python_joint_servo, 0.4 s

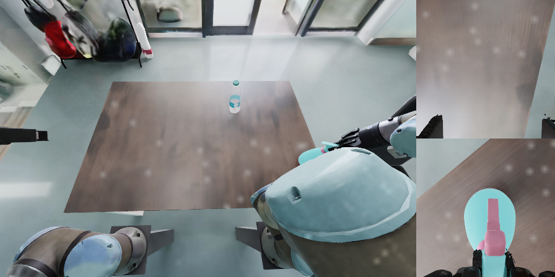R joints 27 -104 121 -101 -76 -114, 331 -520 199, 16 20 -97, -78 63 0, 20. L joints 81 -139 114 -94 -87 -8, 272 414 426, 48 -1 -88, -1 100 -1, 87. Camera 81 -4 754, 48 -3 -88, -3 -100 2
right.servo_j([0.467, -1.824, 2.109, -1.761, -1.330, -1.997])
right.gripper.move(0.020)
left.servo_j([1.420, -2.425, 1.988, -1.645, -1.517, -0.132])
left.gripper.move(0.087)

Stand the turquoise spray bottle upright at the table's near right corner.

right.servo_j([0.469, -1.814, 2.129, -1.790, -1.332, -1.996])
right.gripper.move(0.000)
